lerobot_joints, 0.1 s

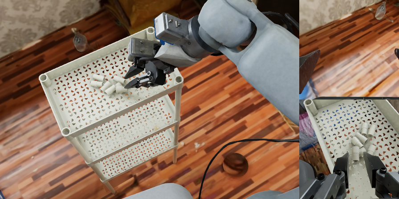R joints -61 -61 53 98 111 -32 -64, 381 -44 850, 18 62 -76, 96 -28 0, 23. L joints 40 -46 -31 -70 -14 36 48, 658 450 382, 74 -32 -59, -37 -93 3, 101. Camera -2 -5 1658, 37 -8 -92, -32 -95 -5
{"right_j1.pos": -61.4, "right_j2.pos": -61.2, "right_j3.pos": 52.7, "right_j4.pos": 98.2, "right_j5.pos": 111.5, "right_j6.pos": -31.9, "right_j7.pos": -63.9, "right_grip.pos": 23, "left_j1.pos": 39.6, "left_j2.pos": -45.8, "left_j3.pos": -31.5, "left_j4.pos": -70.1, "left_j5.pos": -14.4, "left_j6.pos": 36.5, "left_j7.pos": 47.6, "left_grip.pos": 100}

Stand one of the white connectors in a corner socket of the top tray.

{"right_j1.pos": -60.1, "right_j2.pos": -63.6, "right_j3.pos": 50.1, "right_j4.pos": 98.6, "right_j5.pos": 113.2, "right_j6.pos": -29.7, "right_j7.pos": -64.7, "right_grip.pos": 22, "left_j1.pos": 39.6, "left_j2.pos": -45.8, "left_j3.pos": -31.5, "left_j4.pos": -70.1, "left_j5.pos": -14.4, "left_j6.pos": 36.5, "left_j7.pos": 47.6, "left_grip.pos": 100}
